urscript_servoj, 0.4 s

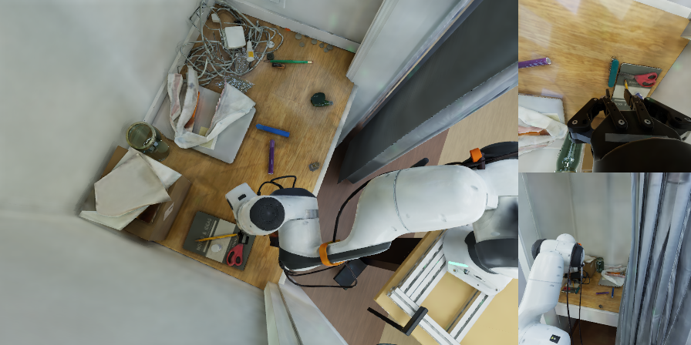R joints 21 38 16 -102 -18 149 16, 570 415 93, 16 12 -98, -53 85 2, 38. Camera 498 421 1102, 13 -14 -98, -73 -68 0
servoj([0.3584, 0.6649, 0.2833, -1.7855, -0.3228, 2.6085, 0.2780])
rq_move(145)

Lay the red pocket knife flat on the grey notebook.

servoj([0.4054, 0.6577, 0.2385, -1.7646, -0.3171, 2.5576, 0.3966])
rq_move(148)
